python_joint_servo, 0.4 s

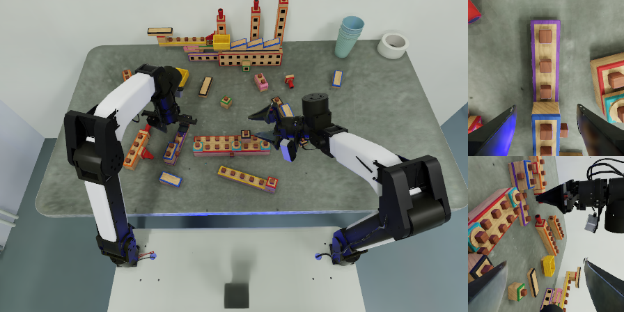R joints 18 85 47 7 -51 -110, 330 -63 167, 27 90 -35, 21 30 93, 65. L joints -17 115 97 -71 -1 -2, 371 195 77, -1 1 -100, -24 -97 0, 53. Camera -125 -9 823, 48 1 -88, -1 -100 -1
right.servo_j([0.308, 1.487, 0.824, 0.116, -0.884, -1.924])
right.gripper.move(0.065)
left.servo_j([-0.291, 2.004, 1.689, -1.239, -0.016, -0.039])
left.gripper.move(0.053)

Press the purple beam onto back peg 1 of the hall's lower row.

right.gripper.move(0.066)
left.servo_j([-0.290, 2.074, 1.753, -1.234, -0.016, -0.038])
left.gripper.move(0.054)
